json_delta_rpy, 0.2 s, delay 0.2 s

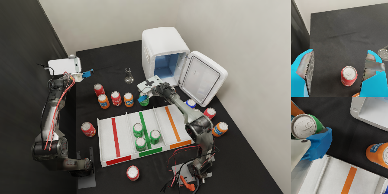R 445 -22 100, 45 29 -84, 54 -84 0, 72. L 508 354 301, 82 8 -57, 9 -100 -1, 74. Camera -131 -11 971, 56 -2 -83, -1 -100 2

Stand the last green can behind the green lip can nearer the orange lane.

{"right": {"position": {"x": -0.1, "y": 0.6, "z": -0.6}, "grip": 0.45}}
